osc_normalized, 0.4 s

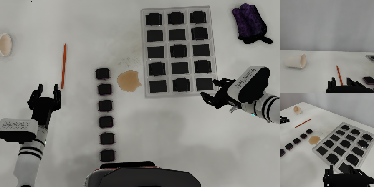R 314 -221 111, 44 45 -78, 66 -75 -6, 45. L 352 242 73, 89 -7 -46, -7 -100 2, 38. Camera 96 -9 1033, 23 -1 -97, -6 -100 0

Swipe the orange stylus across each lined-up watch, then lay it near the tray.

[0.205, -0.303, 0.059, -0.049, -0.017, -0.210, -0.43, -0.122, -0.062, -0.063, 0.044, 0.112, -0.035, -0.20]
